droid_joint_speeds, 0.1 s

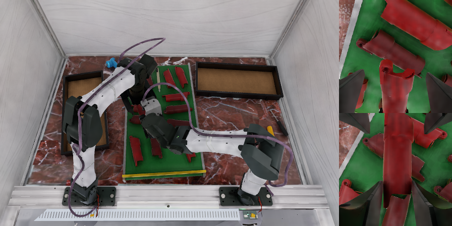R joints 66 96 61 1 32 20, 260 73 128, 77 42 -48, 48 -88 1, 35. L joints -30 114 103 -73 -11 -58, 338 116 124, 19 11 -98, 47 -88 0, 74. Camera -182 6 952, 51 -1 -86, 0 -100 1

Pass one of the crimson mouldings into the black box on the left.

[0.00, 0.00, 0.00, 0.00, 0.00, 0.00, 0.82, -0.01, -0.01, -0.01, -0.01, 0.00, 0.00, 0.17]
